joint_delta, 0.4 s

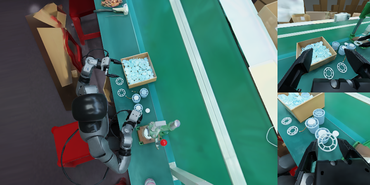R joints -30 -38 40 -42 65 56 -29, 222 18 79, 49 63 -60, 79 -62 -1, 51. L joints 16 20 77 -40 -22 46 -79, 163 286 176, 91 -34 -25, -35 -94 0, 80. Camera 188 -177 1196, 6 28 -96, 98 -20 0

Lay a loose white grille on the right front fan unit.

R485521499511508505485489
